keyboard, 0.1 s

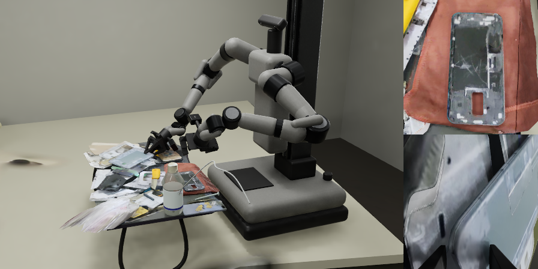R -239 803 1949, -63 54 -55, -40 -84 -37, 27. L -26 667 1641, -25 76 61, 94 2 35, 88. Camera 840, 0 34 94, 100 0 0

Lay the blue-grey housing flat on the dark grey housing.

R> a1 r2 s1 L> a1 r1 s1
